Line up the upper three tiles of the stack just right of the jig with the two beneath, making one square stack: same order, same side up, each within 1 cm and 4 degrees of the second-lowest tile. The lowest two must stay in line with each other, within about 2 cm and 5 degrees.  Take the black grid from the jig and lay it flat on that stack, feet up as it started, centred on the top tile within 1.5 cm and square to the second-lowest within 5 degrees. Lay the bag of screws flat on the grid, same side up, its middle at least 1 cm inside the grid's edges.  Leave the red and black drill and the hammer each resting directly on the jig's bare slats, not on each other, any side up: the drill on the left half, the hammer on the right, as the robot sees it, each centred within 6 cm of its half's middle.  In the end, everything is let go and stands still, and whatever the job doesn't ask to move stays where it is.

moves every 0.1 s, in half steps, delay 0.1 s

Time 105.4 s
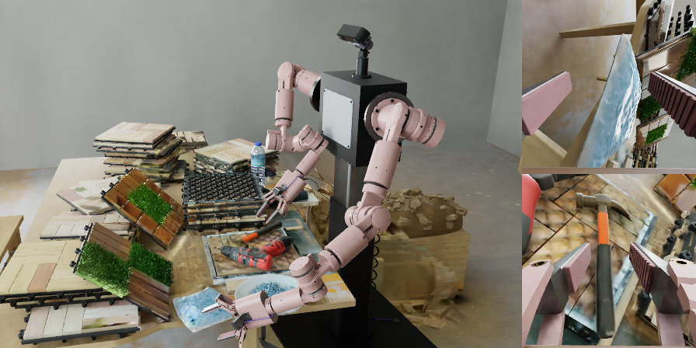C521 R502707692437572469434473570045e531665774 L463732565417548528454413515080e574656577

R473398563e444492503 L470502525
R460412581501504492500e434492506 L474498520
R451426593503508486500 L481500518
R446452606502512482500 L490500511500502500474
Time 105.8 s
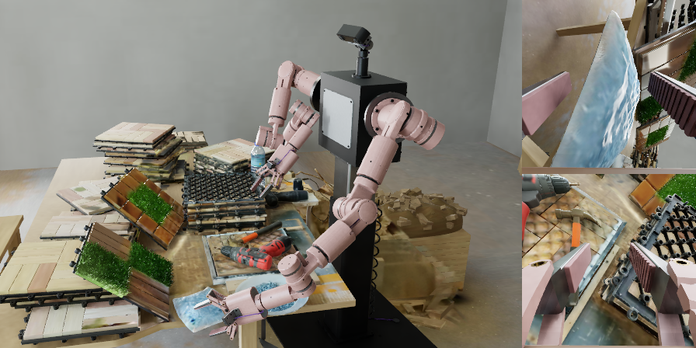C521 R495689710441576473435475572045e520665777 L458733570417549528453413515080e568653579

R444470612502512477500 L497498503500502500474
R443478615503514475500 L498500499499500502467
R441480617503514475500 L498500499500500500483e506508502
R441480617504514476500 L500496500501500503460
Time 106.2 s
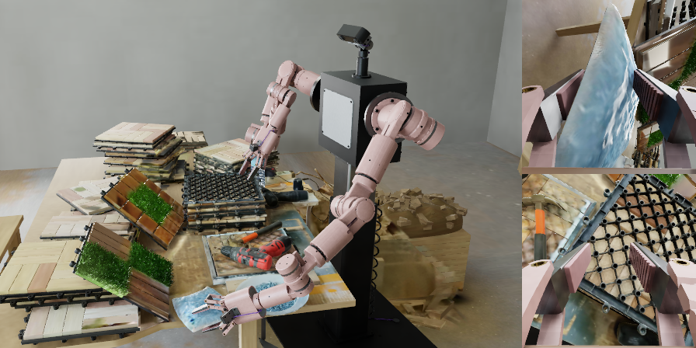C521 R484684734454586480438485577045e513665779 L457733570417549528454413516047e567652579

R441480617504514476500 L500490500502500507466
R446482614503516475500 L503486497504500508460
R448486632503518469500e547446394 L503484497505500510461
R449488639503520467500e486424410 L508480495504500512464
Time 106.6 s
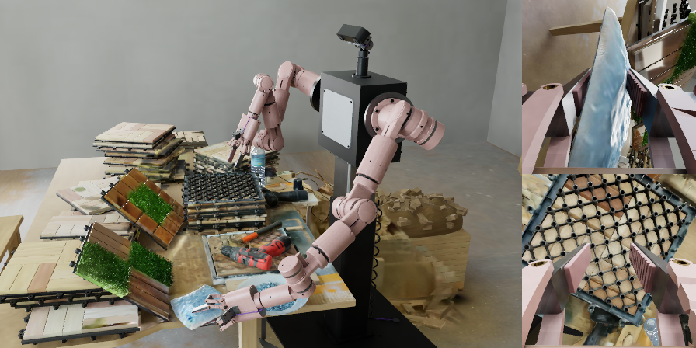C521 R471679756465593487442490581045e513661773 L457729571415543529459410515032e569654579

R455488637504518465500e433416439 L514478490506500513468
R466488598501514475500e423436476 L520474486505500515472
R473488556500510487500 L523470485505500515475
R486494527502504494500 L519462488506500517478
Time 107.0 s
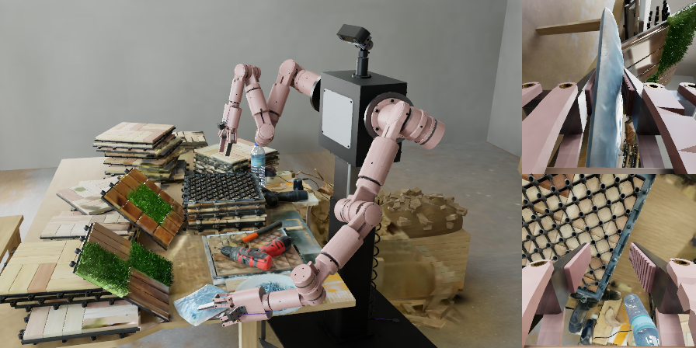C521 R463677778481598492448497586045e506650764 L462725569411534531468406512021e572655578

R495498509 L514456490506500517480
Re524474464 L510454502508500518483
Re531466456 L509448512510498521484
R505500493 L507444522509498522484e549552535
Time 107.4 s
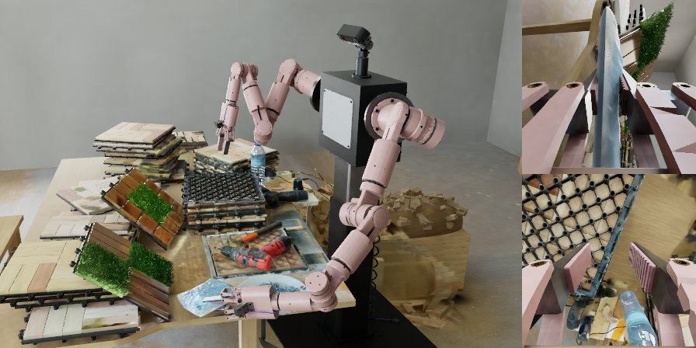C521 R463676779482598492449497586045e505646761 L464715569407519531482402508017e578659579

L509446533509500522490
Re518476475 L505452527510500519490
Re522470470 L503462520507500515490
R502500494 L501480509504500508490
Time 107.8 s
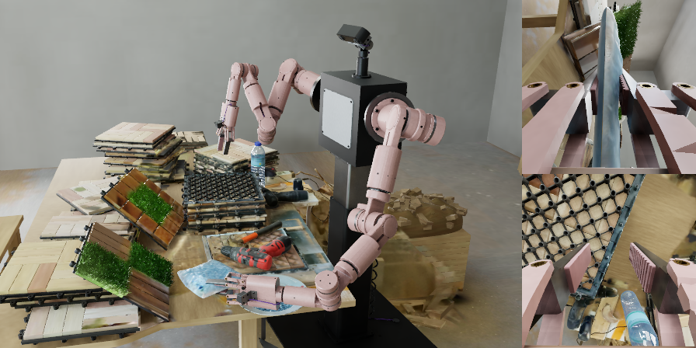C521 R463676779482598492449497586045e508643757 L465705575405504532497400504017e584666584

L499492502
hold
hold
hold
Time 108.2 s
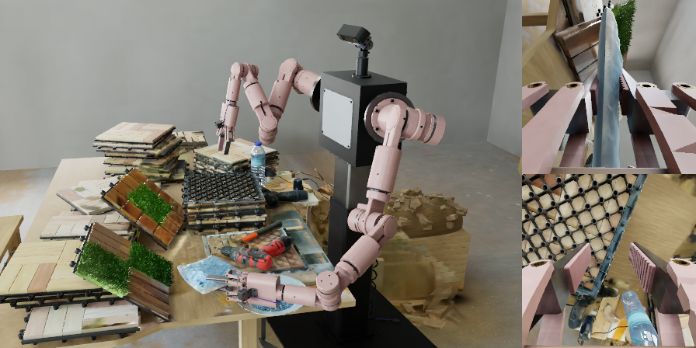C521 R463676779482598492449497586045e509641756 L465705575405503532497400503017e584667585

hold
hold
hold
L501492526500502500490
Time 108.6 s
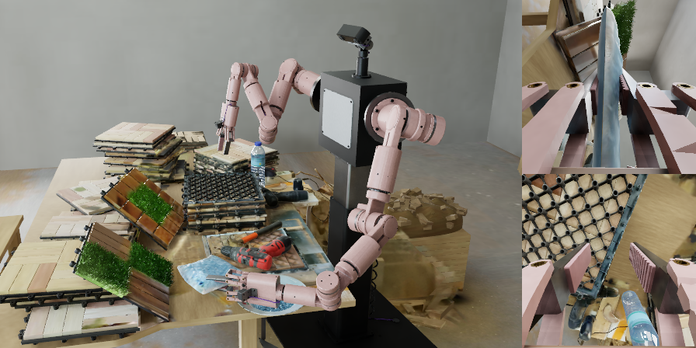C521 R463676779482598492449497586045e509641756 L465705575405503532497400502017e586668586

L501486551500506500490
L504484578500510500490
L503480591503512499490
L503476603502512501490
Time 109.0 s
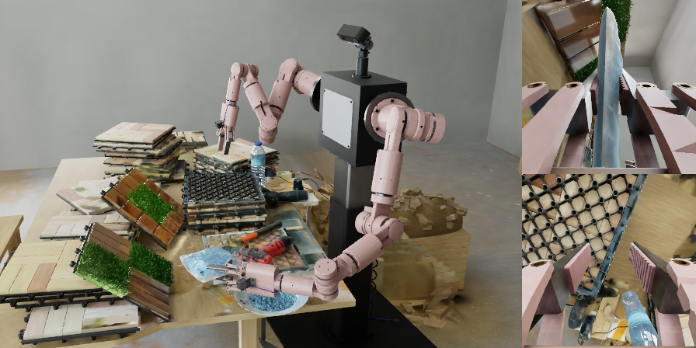C521 R463676779482598492449497586045e509641756 L465700589408503538497400502017e591673592

L503474608500514500490
L505472610500514500490
L505472610500514500490e517518542
L504474612500514500490e510516544
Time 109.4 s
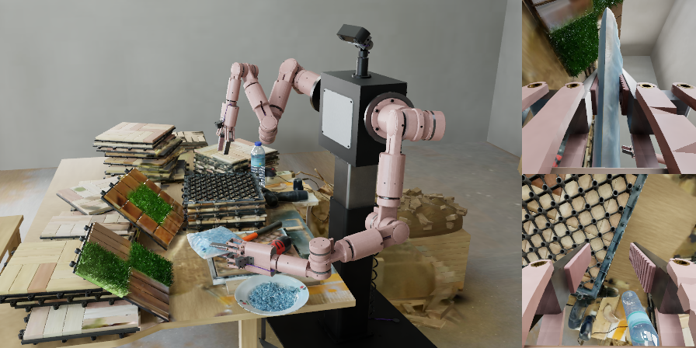C521 R463676779482598492449497586045e509641756 L466694612412503547497400502017e596677599

L500472611502514501490
L502476611503514499490
L504480612500514500490
L503486614500510500490
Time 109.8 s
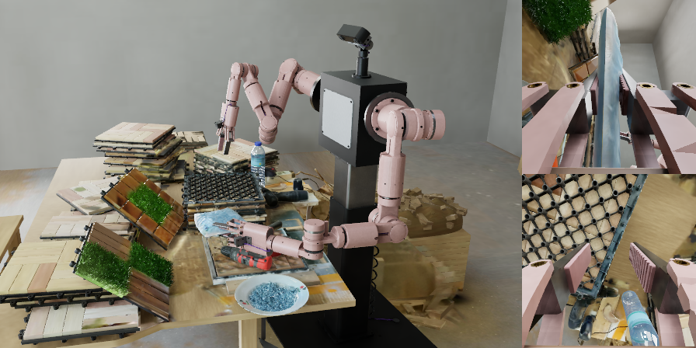C521 R463676779482598492449497586045e509641756 L466689636417503556497400502017e598680608

L501488613
L503490614
L503492616e506508587
L503496616e504502593
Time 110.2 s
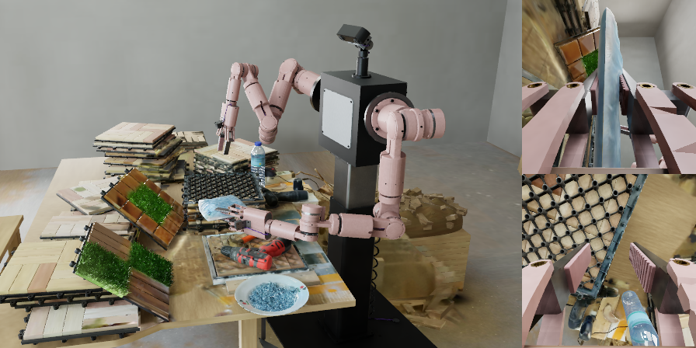C521 R463676779482598492449497586045e509641756 L466688659418504558497400502017e599681620

L501498615
L501500613
L503498614
L502500599e503494539
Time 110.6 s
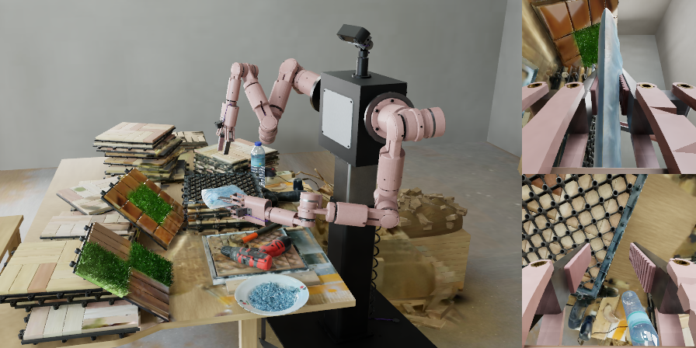C521 R463676779482598492449497586045e509641756 L466688683418504558497400502017e600681636

L502502584e500498517
L503510567
L503514556
L500520547e488504485
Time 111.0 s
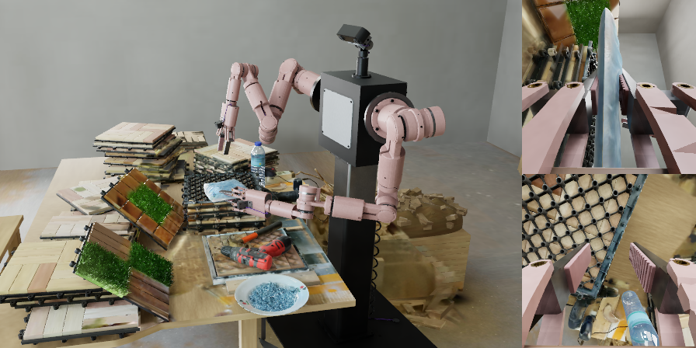C521 R463676779482598492449497586045e509641756 L467690698418503558497400502016e599680640

L501524543e483508466
L503522533
L501520522
L500518511
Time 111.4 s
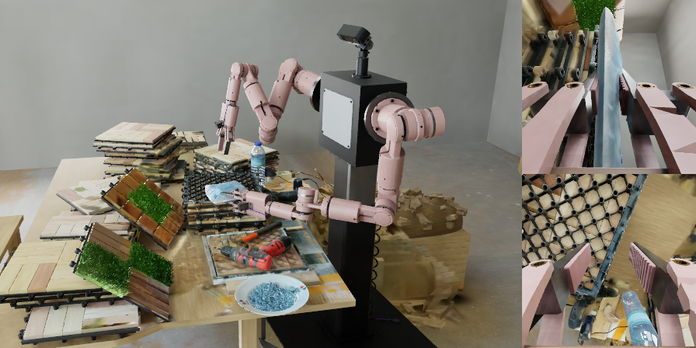C521 R463676779482598492449497586045e509641756 L467695704418503557497400501016e596681636

L501516504
L500508500500502500532e484502473
L500502500500500500532e491500488
L499500502499500502527
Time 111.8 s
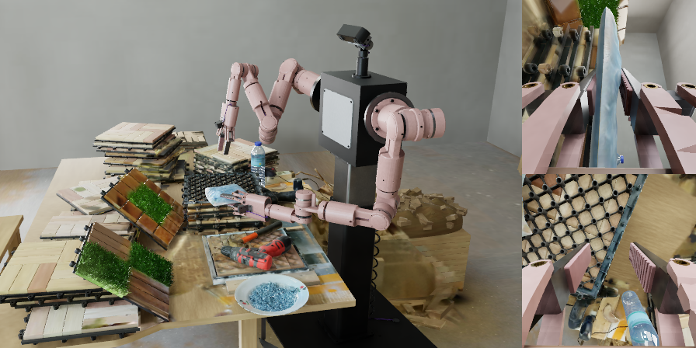C521 R463676779482598492449497586045e509641756 L466696704418503558496400500040e593681631

L502502501497500501508
hold
hold
hold
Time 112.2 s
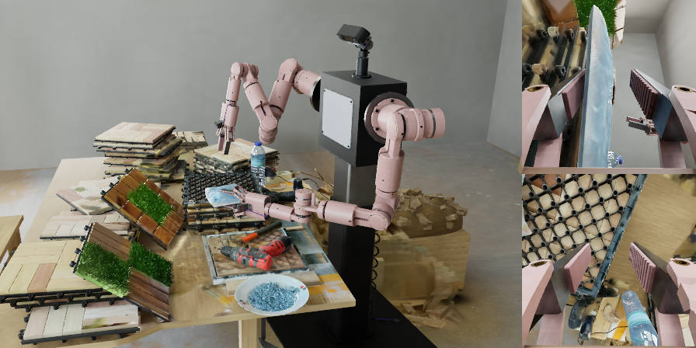C521 R463676779482598492449497586045e509641756 L466695705418502558497400500047e593681631

hold
hold
hold
hold
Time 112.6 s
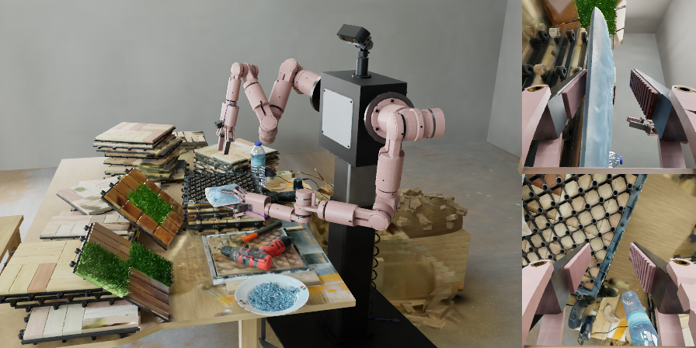C521 R463676779482598492449497586045e509641756 L466695705418503558497400500047e594681630

L509502482
L518504462
L522506451
L524506451
L524504451e528506459
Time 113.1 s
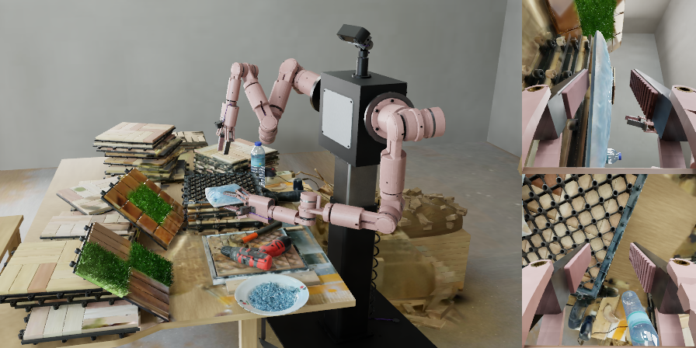C521 R463676779482598492449497586045e509641756 L470695696418502558497400500047e599682626

L524500451
L530488451
L535478451
L539464446e558500500
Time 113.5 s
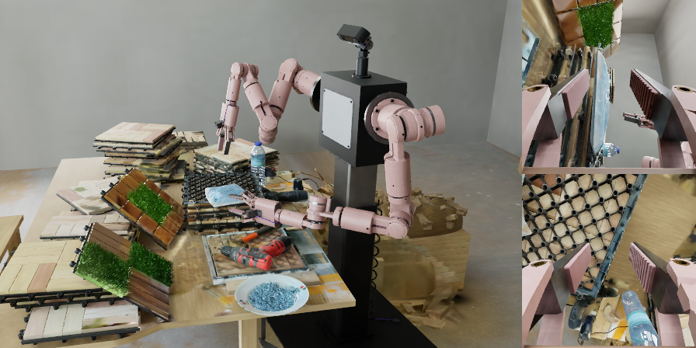C521 R463676779482598492449497586045e509641756 L476692686418502558497400500047e607683621

L541454445
L535462455
L527472467
L512486483
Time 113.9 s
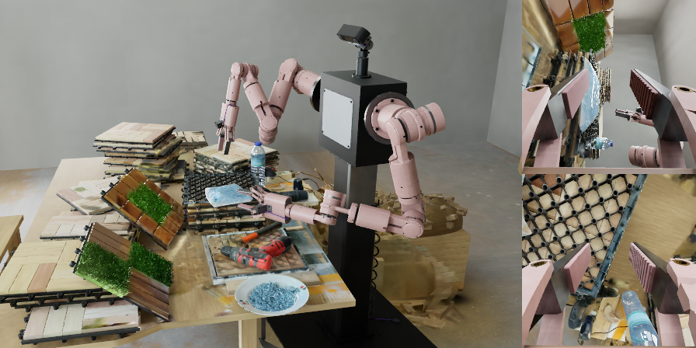C521 R463676779482598492449497586045e509641756 L484683677418502558497400500047e616683621

L502498494
hold
hold
hold
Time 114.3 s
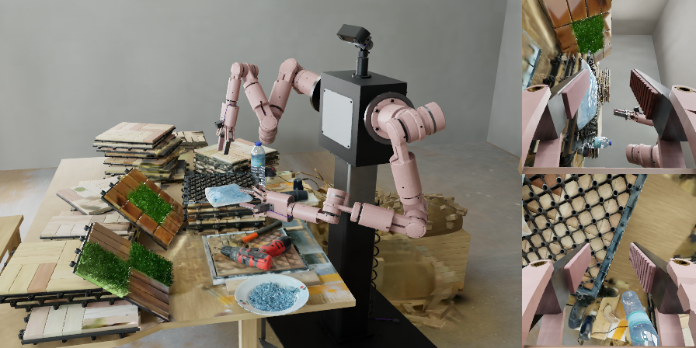C521 R463676779482598492449497586045e509641756 L484682676418502557498400500047e618683621

hold
hold
hold
hold
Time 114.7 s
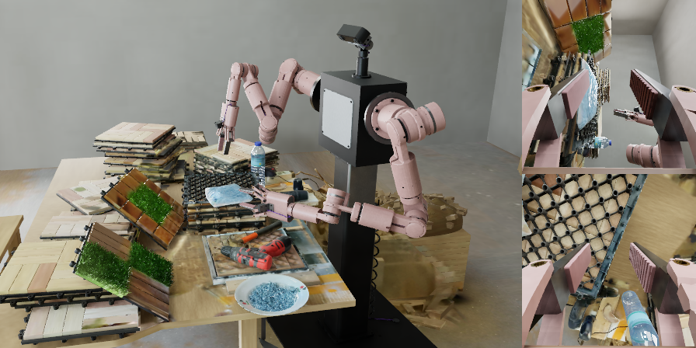C521 R463676779482598492449497586045e509641756 L484683676418502557498400500047e618683621

hold
hold
hold
hold
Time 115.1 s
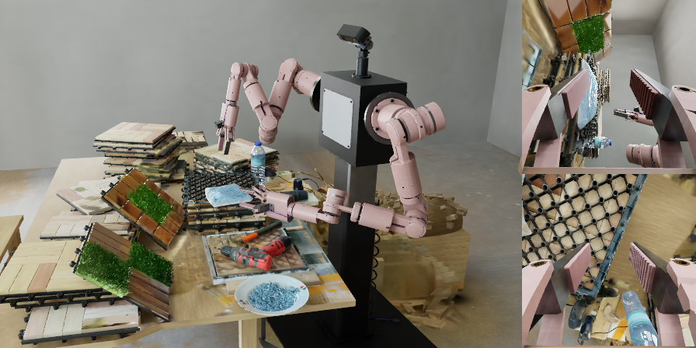C521 R463676779482598492449497586045e509641756 L484683676418502557498400500047e618683621

hold
hold
hold
hold
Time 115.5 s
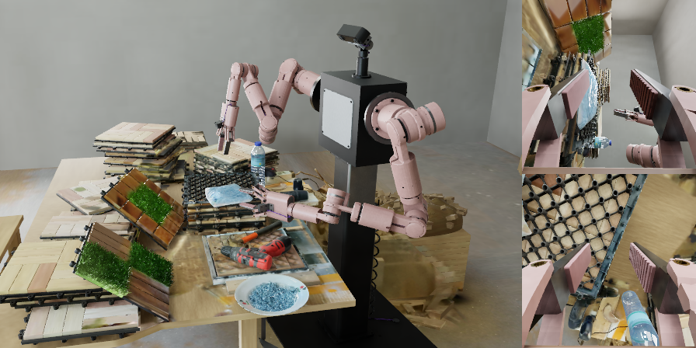C521 R463676779482598492449497586045e509641756 L484683676418502557498400500047e618683621

done
